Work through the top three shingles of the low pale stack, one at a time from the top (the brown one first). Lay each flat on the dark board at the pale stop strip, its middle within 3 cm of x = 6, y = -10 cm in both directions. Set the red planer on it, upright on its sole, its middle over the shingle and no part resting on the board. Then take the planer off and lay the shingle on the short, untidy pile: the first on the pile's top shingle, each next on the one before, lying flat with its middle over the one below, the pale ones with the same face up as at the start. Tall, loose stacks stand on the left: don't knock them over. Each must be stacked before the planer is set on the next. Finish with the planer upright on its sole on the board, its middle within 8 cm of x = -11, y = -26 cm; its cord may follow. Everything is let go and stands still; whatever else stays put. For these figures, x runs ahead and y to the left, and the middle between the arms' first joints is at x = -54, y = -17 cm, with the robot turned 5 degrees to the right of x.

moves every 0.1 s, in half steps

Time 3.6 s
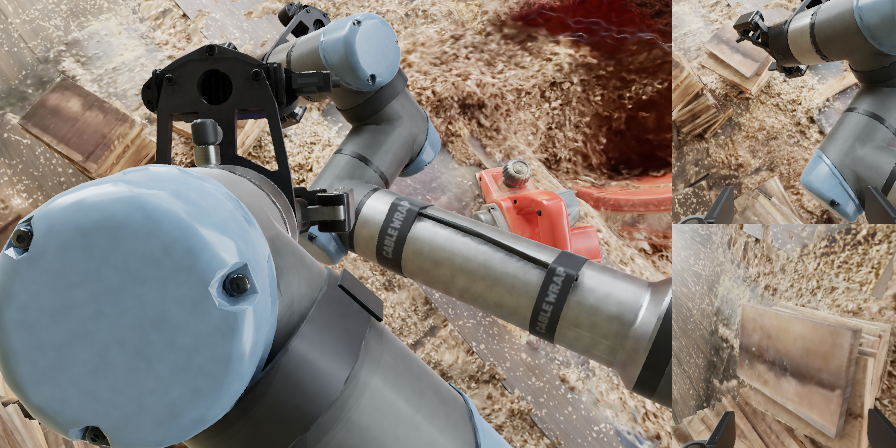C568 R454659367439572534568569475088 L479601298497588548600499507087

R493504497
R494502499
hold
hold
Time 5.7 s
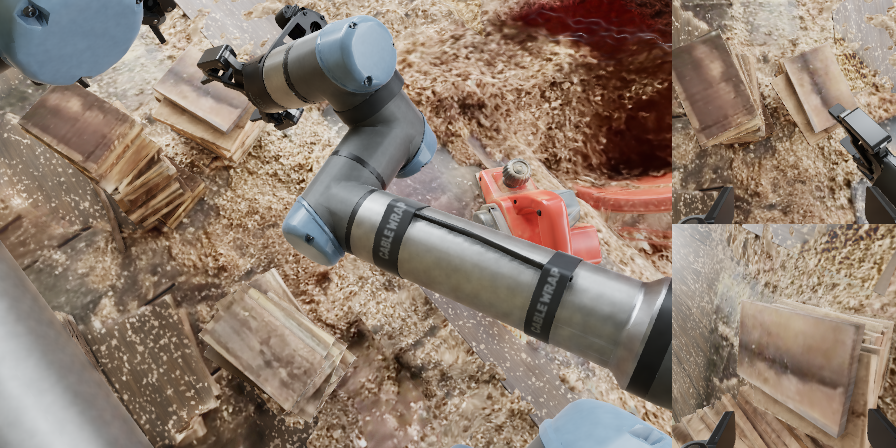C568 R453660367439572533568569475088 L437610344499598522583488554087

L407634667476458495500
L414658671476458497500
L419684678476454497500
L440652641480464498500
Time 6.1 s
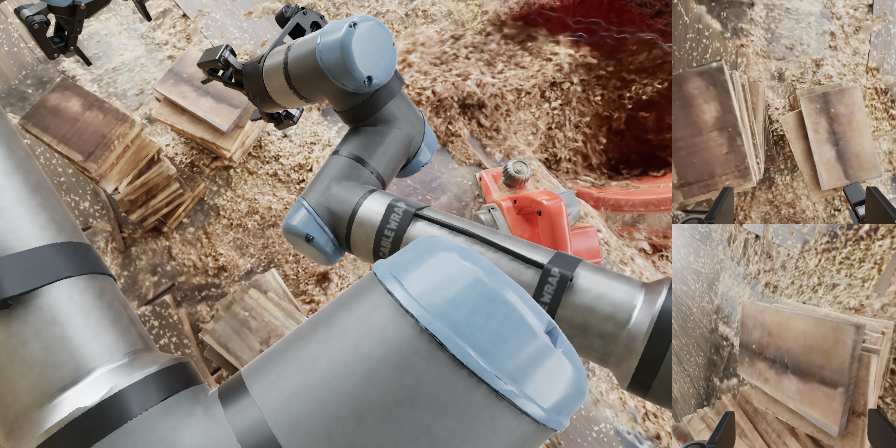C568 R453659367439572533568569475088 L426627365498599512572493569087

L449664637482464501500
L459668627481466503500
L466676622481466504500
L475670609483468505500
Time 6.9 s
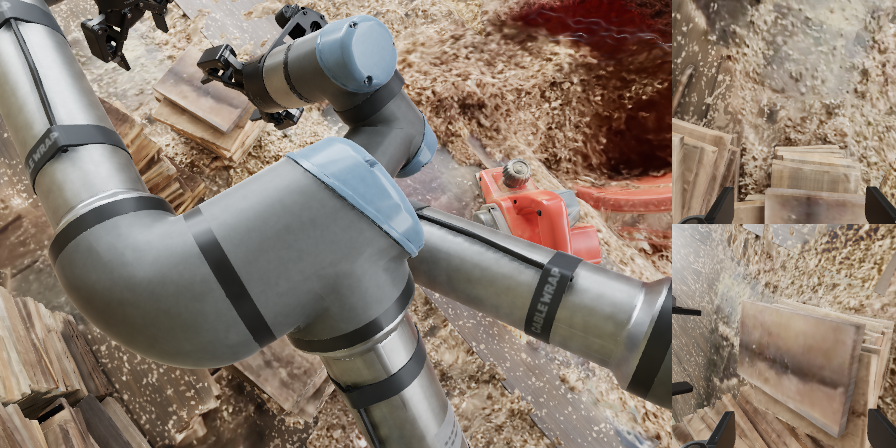C568 R453659367439572533568569475088 L418662389495600498554505584087

L500524512
L501512506
L501506504
hold
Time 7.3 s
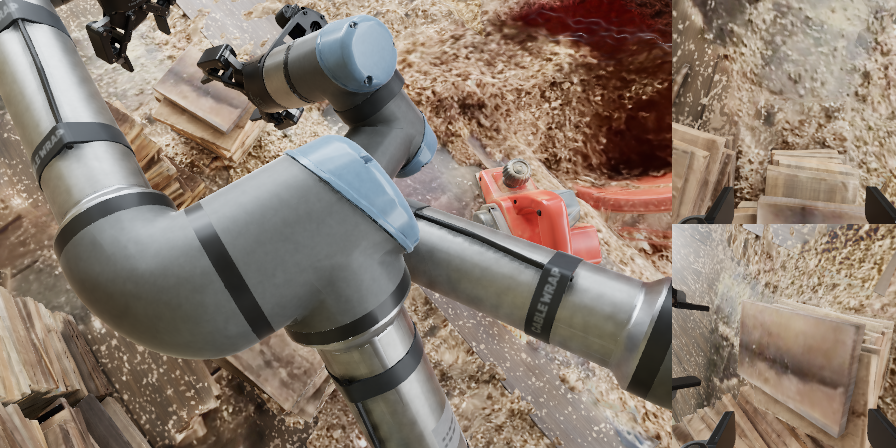C568 R453659367439572533568569475088 L418664390494600497552505585087

hold
hold
hold
hold
hold
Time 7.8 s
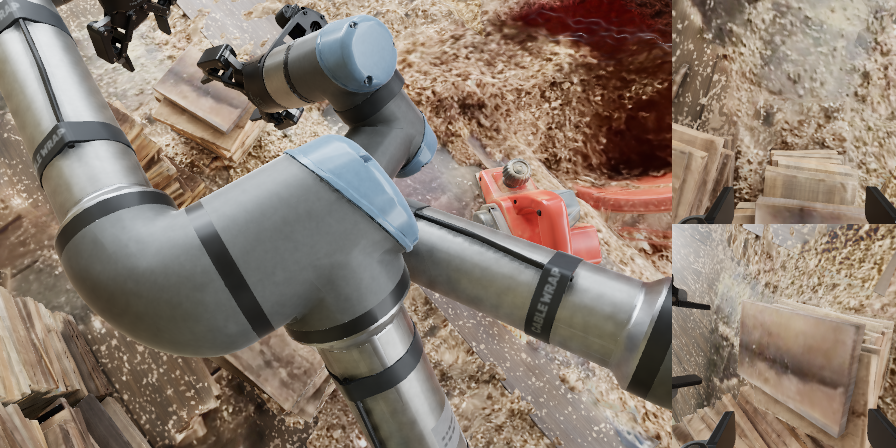C568 R453659367439572533568569475088 L419664390494600497552505585087

R504510503500500500465 L507508503502504498460
R505522505498500500465 L515516507504506499460
R505526505498502500465 L519520510506508499460
R505540505 L519526510504506499490
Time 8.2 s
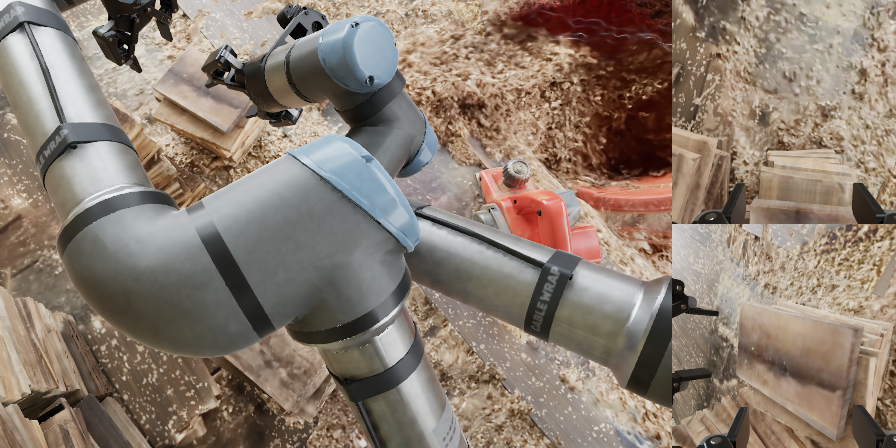C568 R453660367439572533568569475071 L419666391495600498553505584074

R501548504498500500481 L515530507504504499460
R501546504 L511530504502502498460
R500542502 L508530502502502498460
R500538502 L506526501502502500460
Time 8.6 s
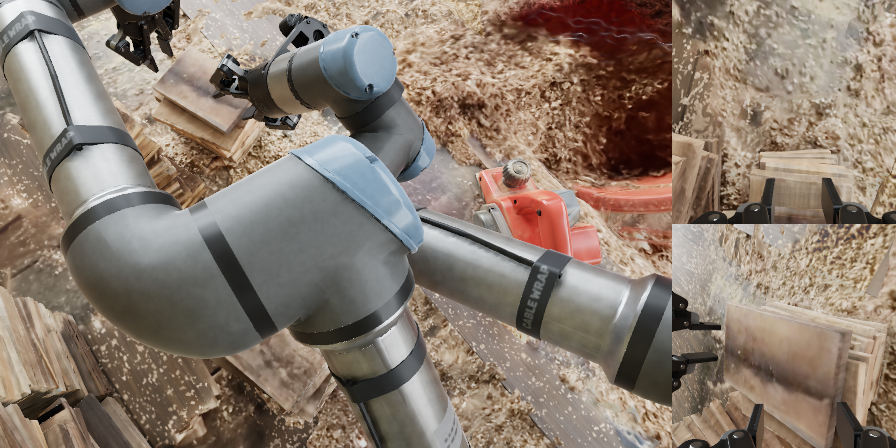C568 R453665368439572533568569474052 L421670392495600499555503583028

R500530500 L504518501502500500464
R500522500 L502510500502500500478
R500514500 L502502498502500500491
R498510502 L503498496500500500493
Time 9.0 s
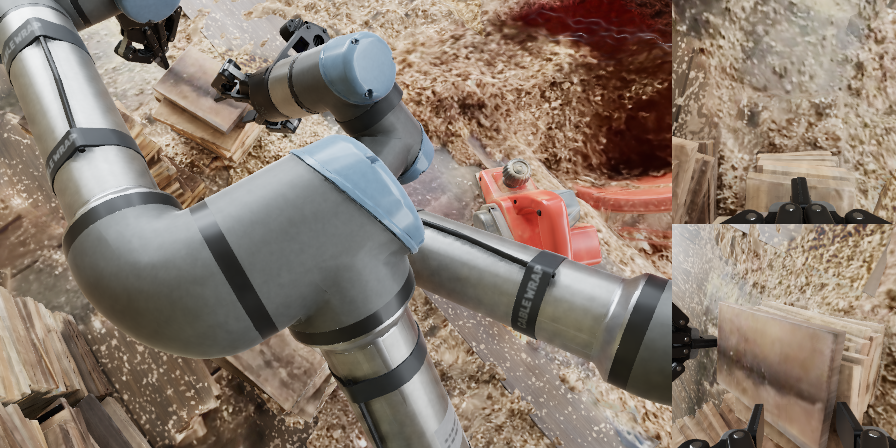C568 R453667368439572533568569474052 L421672392495600500555503583000

R496508501 L505496497
R495506503 L507494497
R493504505 L509494496
R491504506 L509496494
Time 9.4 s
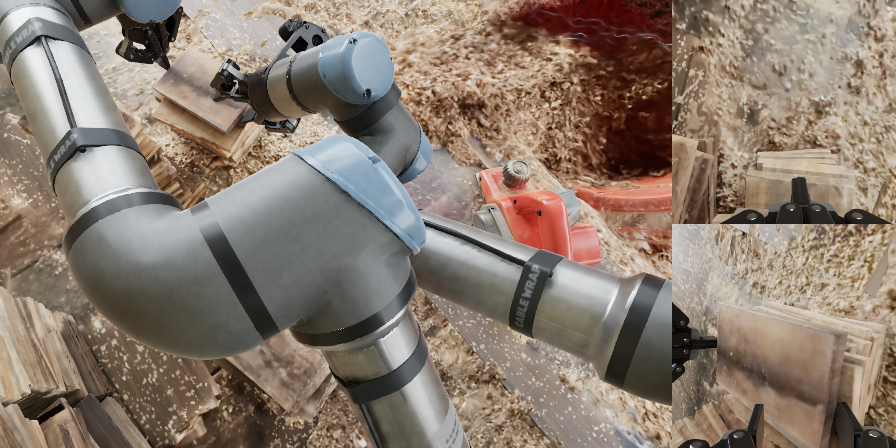C568 R453667368439572533568569474052 L422672391495600499555503583000

R488504508 L512496490
R486506508 L514496490
R489506506 L512496492
R493506505 L507496493
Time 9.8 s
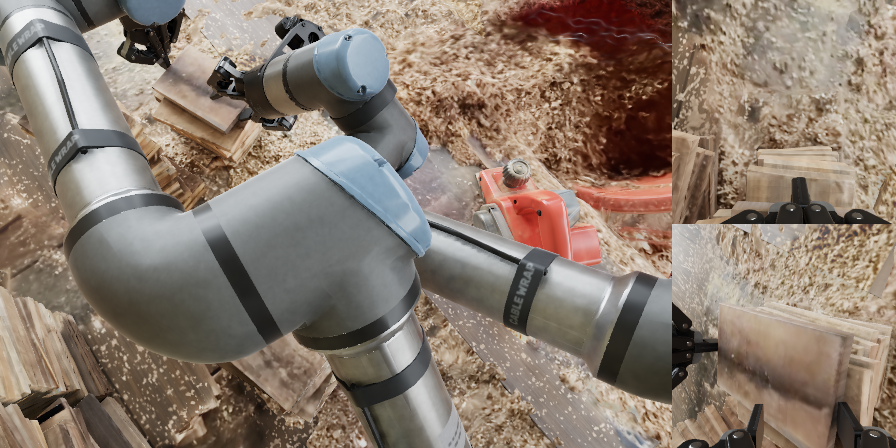C568 R452667369439572533568569474053 L423672391495600500555503583000

R493506503 L509498494
R496504501 L511500494
R496500501 L511496494
R495494503 L511490496
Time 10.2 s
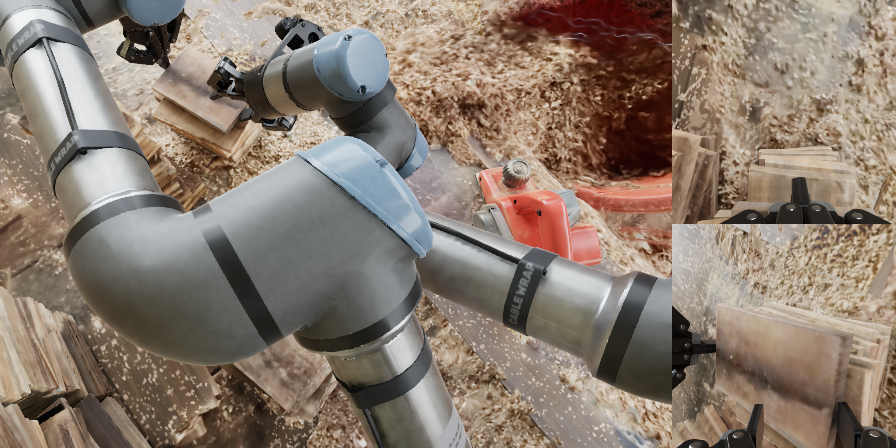C568 R452667369439572533568569474053 L422671391494600500555503584000

R495482503 L511478496
R495470503 L511468496
R496468501 L511470496
R496460501 L511464496
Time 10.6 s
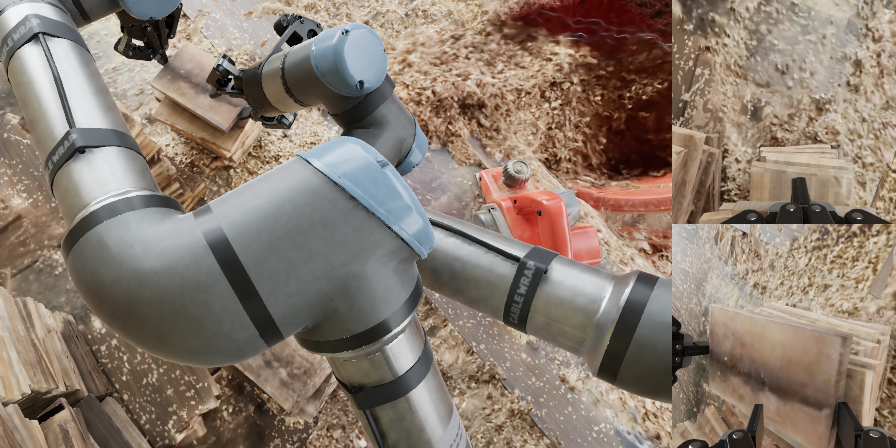C568 R452666369440573532568568474053 L423669391494600500555503584000

R496450501 L511460496
R496448501 L511458496
R496456501 L511466496
R496466501 L511476496
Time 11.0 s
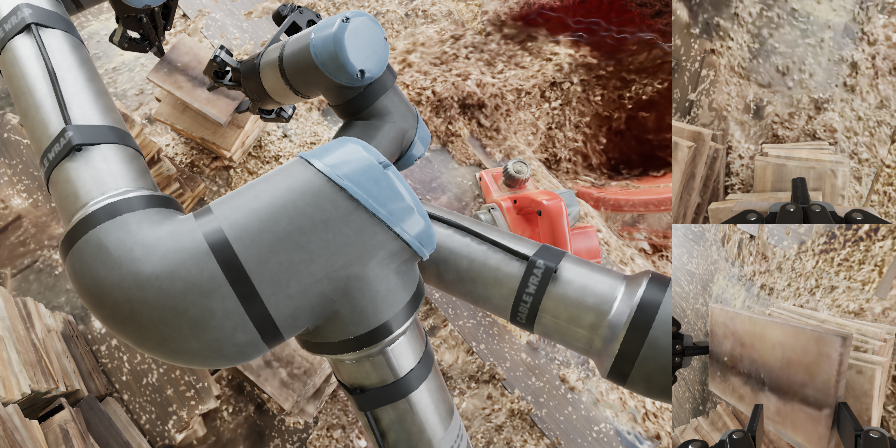C568 R452662369440573532568568474053 L423665391494600500555503584000

R496476501 L511486496
R496482501 L511492496
R496486501 L511496496
R496488501 L511498496
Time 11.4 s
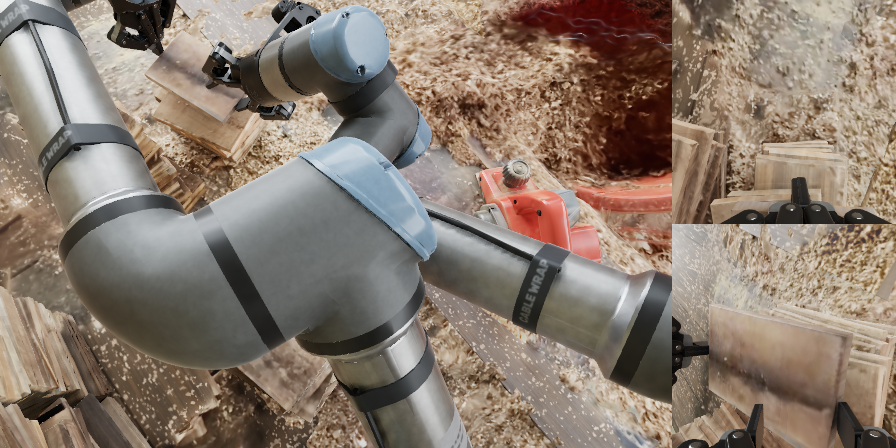C568 R452661369440573532568568473053 L423663391494600500555503584000

R496488501 L511498496
R496488501 L511498496
R494488501 L511500496
R494488501 L511500496
R494488501 L511500496
R496488501 L511500496
R496488501 L511500496
R496488501 L511500496
R496488501 L511500496
R507490497500500500500 L520500490498498498500
R518492493500498498500 L530502483498496498500
R530492492499498496500 L541502477498492498500
R539498489497496493500 L550504473498492498500
R539498489497496495500 L550504475498492498500
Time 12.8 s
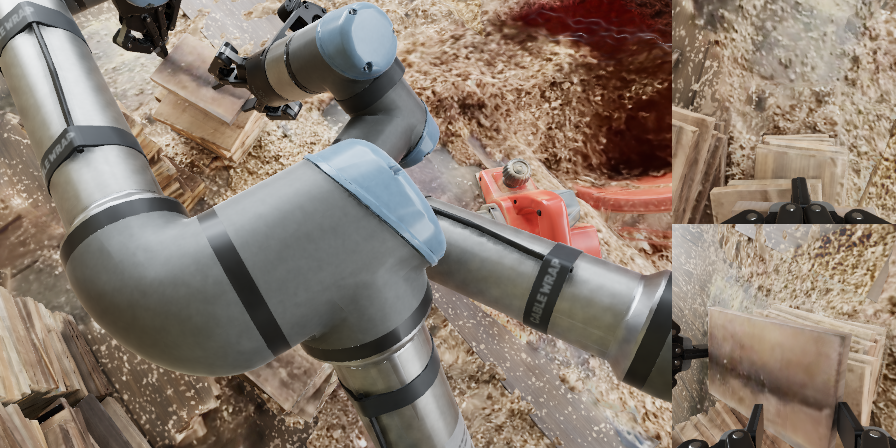C568 R455660368441575531570566473053 L425663389495600500552503585000

R539498487497496495500 L550504473498490498500
R541498487497496495500 L552504471498490498500
R541498487497496493500 L552504471498490498500
R543498486497496493500 L555504470498490498500
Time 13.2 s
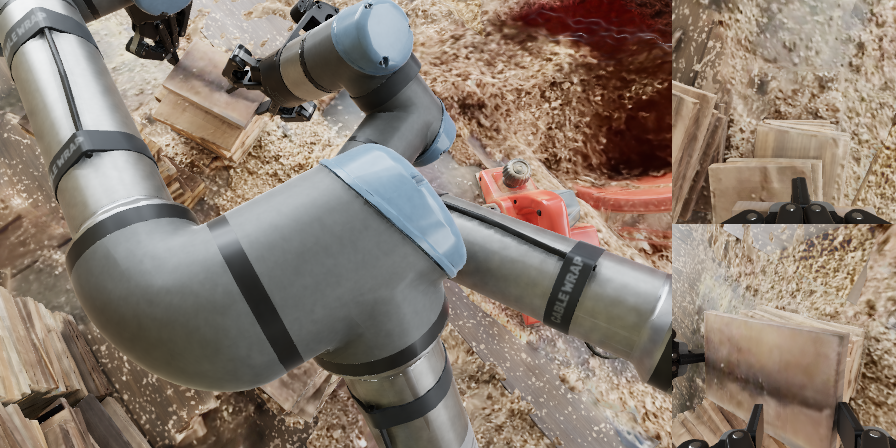C568 R460661367443577529572564473053 L430664386495600499549503587000

R539498487497496493500 L552504473498490498500
R539498487497496493500 L552504471498490498500
R539500487497496493500 L552504471498490498500
R541500486497496493500 L554504472498490498500
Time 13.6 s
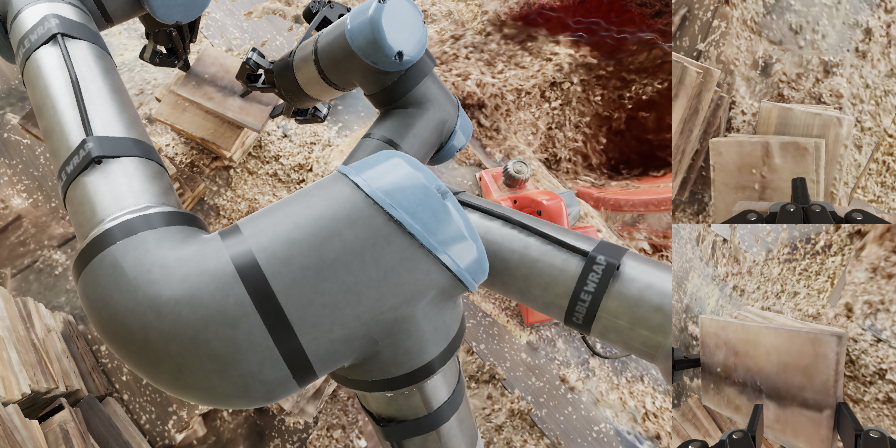C568 R465661366445579527575561473053 L434664383495600499545503589000

R543500486497496495500 L555504470498490498500
R539500487497496495500 L552504473498492498500
R539500487497494495500 L552504471498490500500
R539500487497494495500 L552506471498490500500
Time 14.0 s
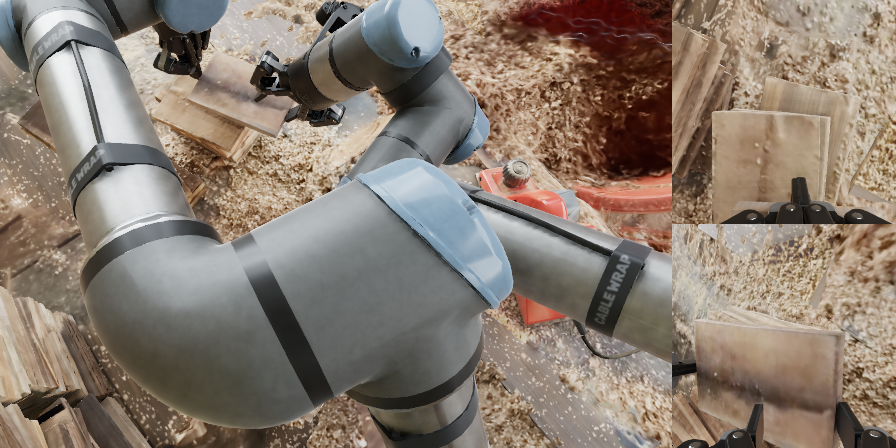C568 R471662364447581525577559474053 L439664380495600498541504591000

R541500487497492495500 L552506471498488498500
R541500487499492496500 L554506472498488498500
R537500489499492496500 L552506473498488498500
R539502489499492496500 L552506473498488498500
